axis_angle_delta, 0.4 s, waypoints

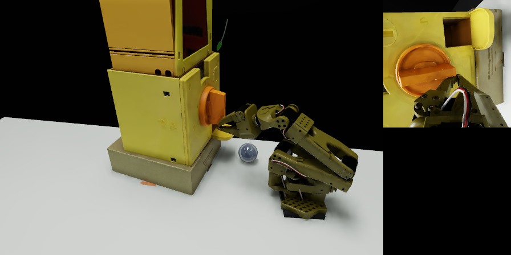R 156 -86 149, 81 -46 -36, -30 20 -93, 0. Camera 141 453 446, 13 -86 -50, -99 -12 -5

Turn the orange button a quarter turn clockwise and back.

position: -0.4 0.8 -0.4; rotation: 0.06 0.98 0.17 4.0
